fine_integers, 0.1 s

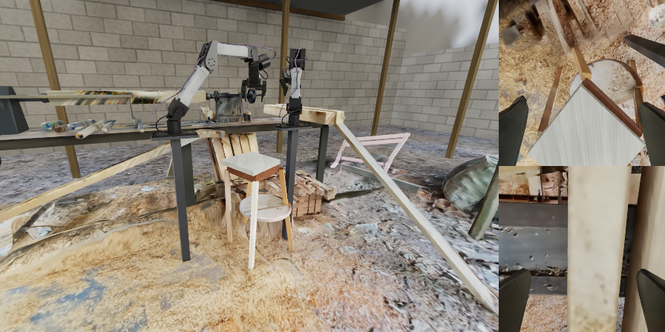R 421 -571 174, 54 0 -84, 4 -100 3, 84. L 145 -144 152, 46 -25 -85, -49 -87 -1, 87. Camera -1135 464 214, 86 -39 -31, -41 -91 1
42111,-57077,17403,29981,808,8710,8392,14515,-14371,15236,28096,-7313,7991,8700

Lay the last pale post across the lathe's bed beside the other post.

42547,-56350,17401,30325,783,9318,8348,14512,-14370,15232,28098,-7306,7989,8686
